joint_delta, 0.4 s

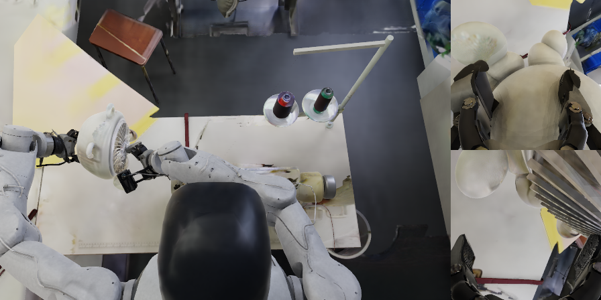R joints -23 -102 4 -53 -79 -35 23, 422 271 168, 18 64 -74, 76 38 52, 120. L joints 23 -32 -14 -45 -55 36 -64, 479 438 183, 23 -55 -81, 88 -23 41, 72. Camera 62 -28 1394, 31 0 -95, -2 -100 0

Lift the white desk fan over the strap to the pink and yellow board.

R497494504489501510495501 L500497493492489502489499
